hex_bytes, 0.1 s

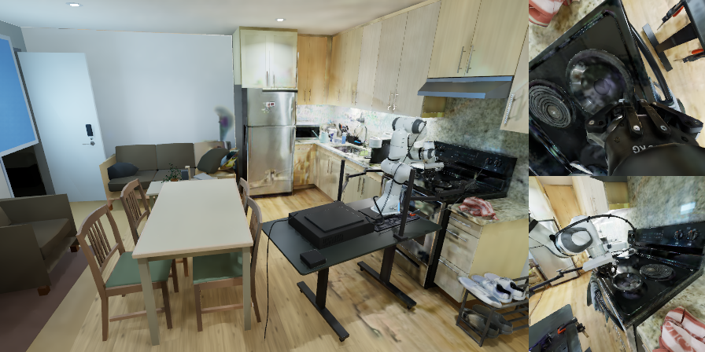R 1411 777 2153, 20 98 -5, -96 20 21, 16. Camera 899, 0 32 95, 100 0 0

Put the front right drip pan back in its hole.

83F7D780B7F48047FDFFF
